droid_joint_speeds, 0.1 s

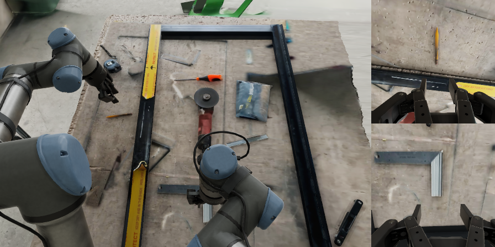R joints -40 -83 -127 -60 89 47, 353 -92 141, 2 -2 -100, 4 -100 2, 65. L joints -75 -126 -74 -72 72 -87, 744 275 135, 6 -32 -95, 98 21 -1, 39. Camera 75 -35 1014, 54 4 -84, 6 -100 0

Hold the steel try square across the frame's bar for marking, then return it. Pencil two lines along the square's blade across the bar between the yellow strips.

[0.00, 0.00, 0.00, 0.00, 0.00, 0.00, 0.25, 0.00, 0.01, -0.02, 0.01, 0.00, 0.00, 0.55]
